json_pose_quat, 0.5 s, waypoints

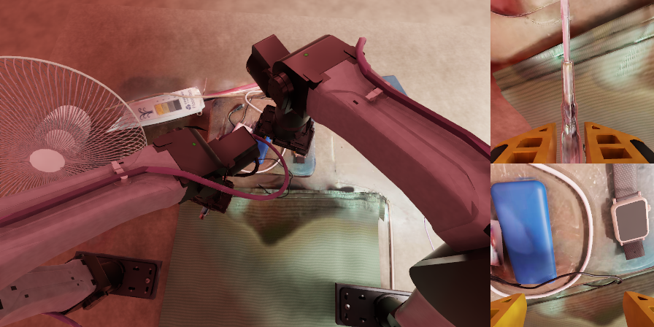R 334 -47 85, 1 1 -100, -25 -97 -1, 64. L 202 99 44, -6 7 -100, -30 -95 -5, 15. Camera 153 1 544, 26 5 -96, 11 -99 -3
{"right": {"position": [0.334, -0.047, 0.085], "rotation": [0.006, -0.992, 0.128, -0.006], "gripper": 0.064}, "left": {"position": [0.202, 0.099, 0.044], "rotation": [0.030, -0.987, 0.151, 0.037], "gripper": 0.015}}

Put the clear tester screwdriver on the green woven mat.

{"right": {"position": [0.332, 0.012, 0.078], "rotation": [0.049, -0.991, 0.116, -0.042]}, "left": {"position": [0.150, 0.073, 0.013], "rotation": [-0.023, -0.979, 0.200, -0.021], "gripper": 0.011}}
